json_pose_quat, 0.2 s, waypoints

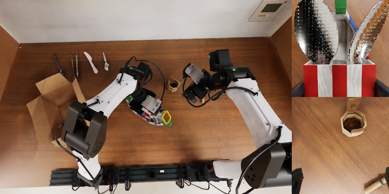R 351 -179 163, 27 32 -91, 74 -67 -1, 93. L 283 13 87, -26 -33 -91, -79 61 1, 66. Camera 67 31 793, 36 -2 -93, -3 -100 0
{"right": {"position": [0.351, -0.179, 0.163], "rotation": [0.092, -0.894, -0.393, -0.192], "gripper": 0.093}, "left": {"position": [0.283, 0.013, 0.087], "rotation": [0.194, 0.431, -0.877, 0.091], "gripper": 0.066}}

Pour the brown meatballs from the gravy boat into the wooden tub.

{"right": {"position": [0.351, -0.178, 0.164], "rotation": [0.091, -0.895, -0.396, -0.186]}, "left": {"position": [0.279, 0.009, 0.081], "rotation": [0.167, 0.433, -0.883, 0.076], "gripper": 0.060}}
